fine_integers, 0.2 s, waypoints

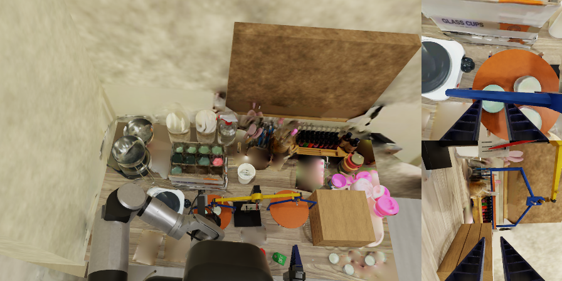R 254 -302 128, 100 2 0, 0 0 100, 24. L 351 38 117, 57 8 -82, 14 -99 0, 32. Camera 31 14 1301, 48 1 -88, 7 -100 2
25394,-30155,12779,12043,12205,12245,2436,35135,3751,11675,-29513,-2048,-9316,3219

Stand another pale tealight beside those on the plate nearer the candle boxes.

25404,-30138,12780,12023,12201,12243,2484,35502,3994,11183,-29504,-2038,-9309,2612
